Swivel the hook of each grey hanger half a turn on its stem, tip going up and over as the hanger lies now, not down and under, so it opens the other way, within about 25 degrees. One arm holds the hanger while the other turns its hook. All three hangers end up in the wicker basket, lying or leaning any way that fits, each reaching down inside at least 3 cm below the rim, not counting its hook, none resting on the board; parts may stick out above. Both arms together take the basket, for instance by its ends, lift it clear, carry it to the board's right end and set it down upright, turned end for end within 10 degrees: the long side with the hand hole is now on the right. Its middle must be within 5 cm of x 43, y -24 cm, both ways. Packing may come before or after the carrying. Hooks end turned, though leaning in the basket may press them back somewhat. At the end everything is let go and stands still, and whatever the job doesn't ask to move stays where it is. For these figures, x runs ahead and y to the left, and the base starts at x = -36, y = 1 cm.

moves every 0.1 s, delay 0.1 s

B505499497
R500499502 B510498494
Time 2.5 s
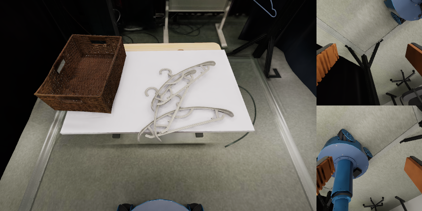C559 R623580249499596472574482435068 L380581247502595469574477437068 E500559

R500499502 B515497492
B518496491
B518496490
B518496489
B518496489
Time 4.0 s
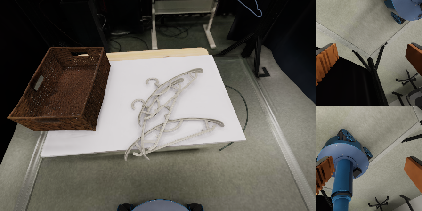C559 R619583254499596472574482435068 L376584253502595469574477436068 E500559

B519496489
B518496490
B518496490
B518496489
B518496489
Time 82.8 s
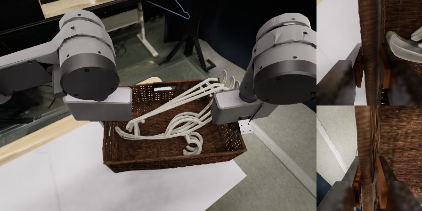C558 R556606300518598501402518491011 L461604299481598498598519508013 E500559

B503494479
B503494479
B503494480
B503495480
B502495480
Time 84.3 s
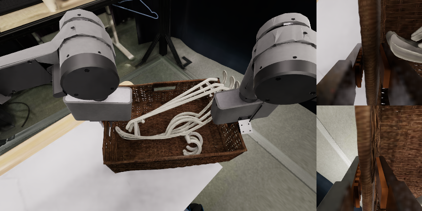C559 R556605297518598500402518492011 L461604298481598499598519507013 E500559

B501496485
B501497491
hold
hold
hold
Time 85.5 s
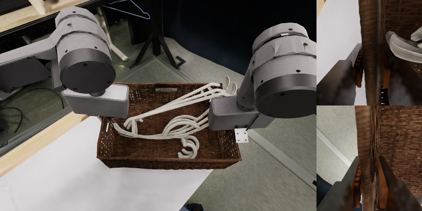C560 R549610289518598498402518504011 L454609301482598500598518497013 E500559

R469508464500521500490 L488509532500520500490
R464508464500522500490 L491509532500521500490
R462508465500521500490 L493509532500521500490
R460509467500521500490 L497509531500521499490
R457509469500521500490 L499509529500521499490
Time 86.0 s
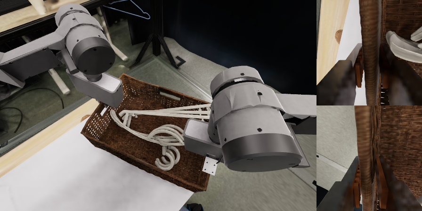C560 R532615270517598491411519542011 L449613318484598507589518459013 E500559

R455508472500521500490 L502509527500520500490
R455508475501521500490 L505509525500520500490
R461509480501518500490 L506510519500517500490
R467510485500514501490 L506511514500513500490
R479511491500509501490 L505511508500508500490
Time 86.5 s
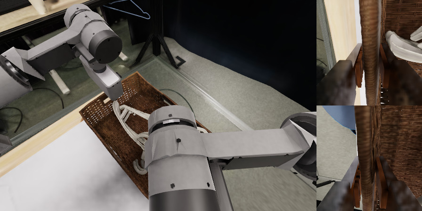C560 R510619257513598486433519571011 L450618331488599512568517429013 E500559

R488511495500505500490 L503511504500505500490
R495509499 L501509501
R499507500 L501507499
R500504501 L501504499
R500502501 L501503499
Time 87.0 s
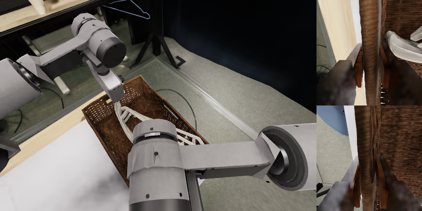C560 R505624255512598485438519576011 L451623333489598513563517424013 E500559

L501501499
hold
hold
hold
R500500501500500500525 L500500499500499500524
R500500502500500500525 L500500499500499500524
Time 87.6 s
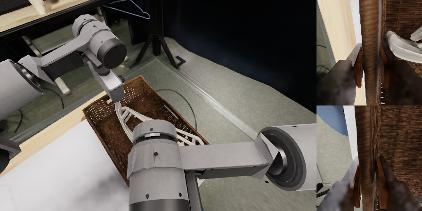C560 R505624255512598486438519576011 L451623333489598514563517424013 E500559

R501500501501500500511 L500500499500498500511
hold
hold
hold
R500498500 L500498500
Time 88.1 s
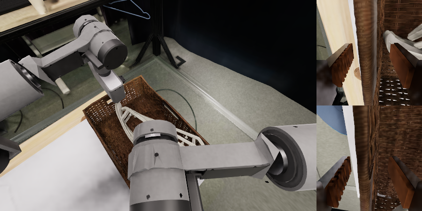C560 R505624256512598486437518576035 L452623333489598513563517424036 E500559

R500496500 L500497500
R500487500 L500487500
R500479500 L500478500
R505470501 L495469501
R510463501 L491464501
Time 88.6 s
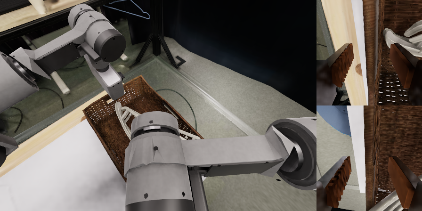C560 R506617255512598486437518576035 L452617332489599513563517424036 E500559

R515464502 L486465501
R517468502 L483468500
R513478501 L486478500
R508487501 L491487501
R504495500 L496495500
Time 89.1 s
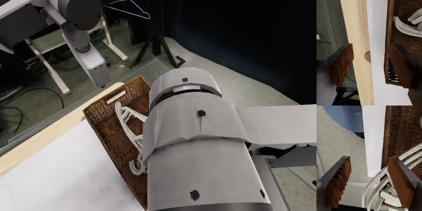C560 R512602256512598486438518576035 L445602332489599513563517424036 E500559

hold
hold
hold
hold
hold
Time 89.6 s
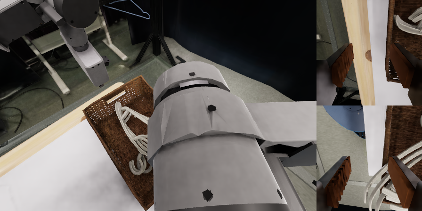C560 R513602256512598486438518576035 L445601332489598513563517424036 E500559

hold
hold
hold
hold
hold
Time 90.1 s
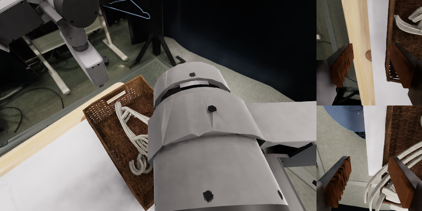C560 R513602256512598486438518576035 L445601332489598513563517424036 E500559

hold
hold
hold
hold
hold
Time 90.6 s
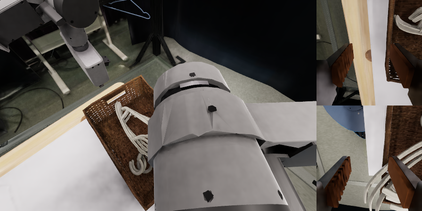C560 R513602256512598486438518576035 L445601332489598513563517424036 E500559

done
